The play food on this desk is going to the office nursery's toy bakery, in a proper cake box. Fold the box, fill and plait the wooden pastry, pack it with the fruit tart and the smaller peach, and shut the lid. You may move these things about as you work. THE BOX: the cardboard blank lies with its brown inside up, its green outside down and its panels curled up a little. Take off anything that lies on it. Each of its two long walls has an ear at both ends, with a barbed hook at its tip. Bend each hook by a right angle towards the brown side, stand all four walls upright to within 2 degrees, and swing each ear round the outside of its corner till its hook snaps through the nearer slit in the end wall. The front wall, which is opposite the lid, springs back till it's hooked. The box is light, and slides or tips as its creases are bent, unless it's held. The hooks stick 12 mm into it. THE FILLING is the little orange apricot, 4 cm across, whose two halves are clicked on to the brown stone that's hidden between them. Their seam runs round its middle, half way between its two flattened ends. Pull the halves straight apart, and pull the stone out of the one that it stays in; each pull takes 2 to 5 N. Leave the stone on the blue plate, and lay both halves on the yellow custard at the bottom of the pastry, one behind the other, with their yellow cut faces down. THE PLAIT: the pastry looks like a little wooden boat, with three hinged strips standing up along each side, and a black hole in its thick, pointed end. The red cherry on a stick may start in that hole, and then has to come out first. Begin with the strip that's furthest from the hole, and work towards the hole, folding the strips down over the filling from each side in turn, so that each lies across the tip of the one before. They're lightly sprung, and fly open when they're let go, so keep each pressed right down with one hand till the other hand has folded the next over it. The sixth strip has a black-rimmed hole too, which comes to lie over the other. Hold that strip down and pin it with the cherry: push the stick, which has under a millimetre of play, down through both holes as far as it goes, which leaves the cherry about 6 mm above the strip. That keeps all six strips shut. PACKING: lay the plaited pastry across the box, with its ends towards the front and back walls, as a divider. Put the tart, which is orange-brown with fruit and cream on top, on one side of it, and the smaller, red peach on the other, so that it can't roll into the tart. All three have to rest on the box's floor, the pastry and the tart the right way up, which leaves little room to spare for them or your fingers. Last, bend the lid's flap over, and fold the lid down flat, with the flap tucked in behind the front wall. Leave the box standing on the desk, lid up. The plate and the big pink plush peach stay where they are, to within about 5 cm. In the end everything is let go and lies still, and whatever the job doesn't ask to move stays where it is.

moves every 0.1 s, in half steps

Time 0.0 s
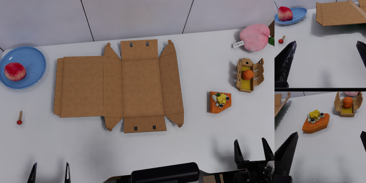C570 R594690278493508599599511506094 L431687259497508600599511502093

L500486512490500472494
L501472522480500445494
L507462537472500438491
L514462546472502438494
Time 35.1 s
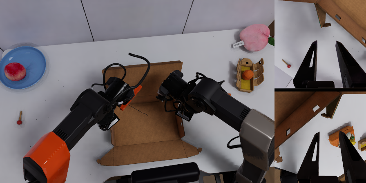C570 R543687308510595529538469587029 L469686300484595527556531423029

R497498508493402479505 L499504506487598522500
R501502510495402477507 L499506510487598522507
R500504512495402477505 L499508510489598523505
R500506516495404477507 L498510514491598523507
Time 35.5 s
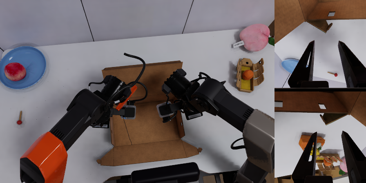C570 R542688310505595530462474589037 L470687302488595529484527405037

R499506520497404477505 L498512516491598523500
R499510522499402476507 L495514520492598525506
R501512522501404476505 L497516522494596525500
R500514526501404476507 L497518522494598525507
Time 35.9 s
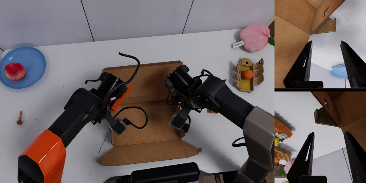C570 R541690314500595531409487538045 L470689306493595531420513441045

R500516528503404476505 L497520524496598526505
R500514526505426480505 L495520523497576522505
R501514522502446484500 L495518520498554516500
R500510514501474492500 L498512512499528508500
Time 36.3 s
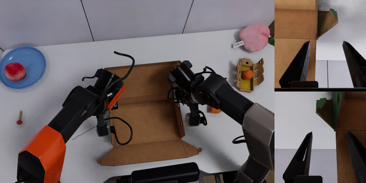C570 R540693318497595533401500489050 L469691310496594533401501487050

R501506506 L499508504497506504500
L500506500
L500506502
L500504500
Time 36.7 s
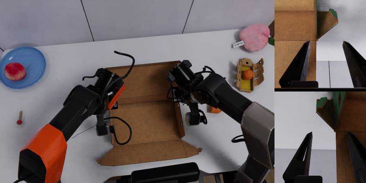C570 R540693319497595532401501488050 L469692310496595532401500488050

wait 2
R504512499500504502500 L500516500
R506524497500506502500 L502530500
R507534495 L500540498
R503534496 L498538498
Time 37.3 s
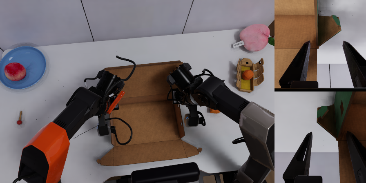C570 R541698319497594533400500491050 L470697311496594532401500488050

R502530498 L499534496
R502520498 L498522498
R494508497500500500482 L506512497500500500482
R488500496500500500482 L512504500500500500482
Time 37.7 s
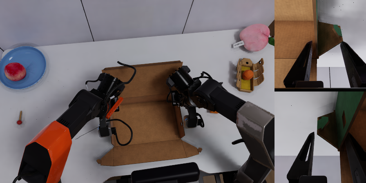C570 R541701318497595532400499492039 L470700310496595532401500488039

R486500498500500500489 L512502498500502500490
R489500494500498498492 L510502497500500500492
R491502491498498498493 L509500495500500500493
R491500491498498500490 L509500493500500500490
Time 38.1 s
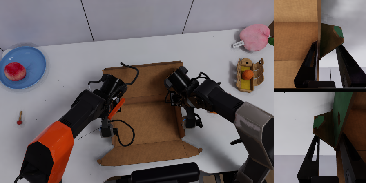C570 R540701318498594533400500492026 L471701310495595532401499488026

R489500490500498502493 L511500493500500498493
R489500490500498500491 L509500493500502498492
R489500490500498500494 L509498495500502498495
R489500492500498502491 L508500497500500498491
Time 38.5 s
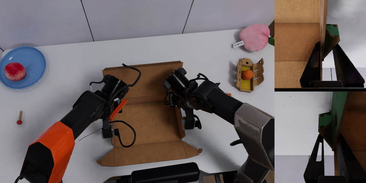C570 R539701317498594533400500493017 L472701309495595532401499488016

R489500494500498502493 L508500497500500500493
R492500497500498500485 L506500499500500500485
R494500497500498500488 L504500499500500500488
R500500498498498498495
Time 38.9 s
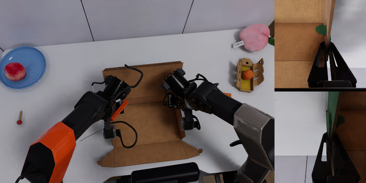C570 R538701316496594533400499491005 L474701309496595532401500489005

hold
L498500500500500500495
hold
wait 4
R499496510 L498492512
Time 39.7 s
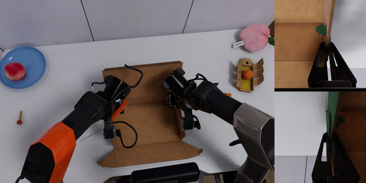C570 R538701317497595532400500491005 L474701309496595532401500489005

R499490520 L497488524
R496488546502502500496 L495488552
R495492566 L496492572
R496498560 L495496564500500500495
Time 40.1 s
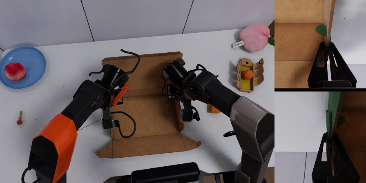C570 R537698325497594533400500491005 L473698318497595532400500490005

R494504560500504500496 L495504562
R496506558 L494504560
R494506560 L493504562
R495508550 L497508550500500500495
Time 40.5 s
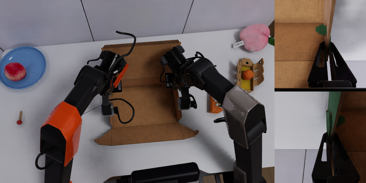C570 R536698334498595533400500492005 L472698328497595532400500491005

R496506540500502500496 L496506540
R496508532 L498506532502500500495
R496508526 L498506526
R499508522 L499506522504500501495
